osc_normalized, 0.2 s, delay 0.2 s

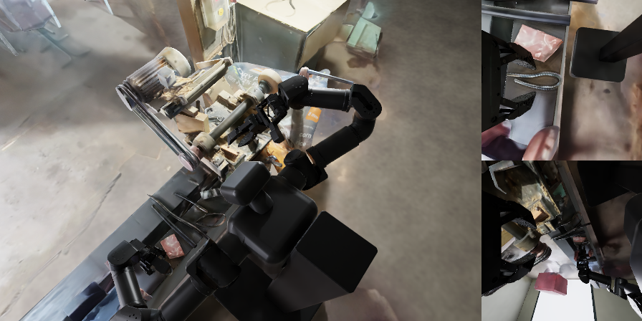R 293 -176 430, 34 65 -68, 24 64 73, 66. L 304 361 17, -9 -1 -100, -13 99 0, 59. Camera -164 311 1467, 32 -38 -87, -76 -65 0

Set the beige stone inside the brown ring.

[0.000, 0.000, 0.000, 0.000, 0.000, 0.000, -0.40, 0.009, 0.000, 0.049, 0.000, 0.000, 0.000, -0.31]
